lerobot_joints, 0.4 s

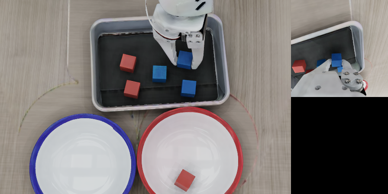R joints -18 -27 62 33 62, 171 57 34, 35 10 -93, 18 97 18, 18. Camera 375 -2 628, -24 0 -97, -1 100 0
{"j1.pos": -17.7, "j2.pos": -27.0, "j3.pos": 62.1, "j4.pos": 32.7, "j5.pos": 62.2, "grip.pos": 16}

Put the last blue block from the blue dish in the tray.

{"j1.pos": -18.4, "j2.pos": -23.7, "j3.pos": 64.6, "j4.pos": 27.4, "j5.pos": 61.9, "grip.pos": 31}
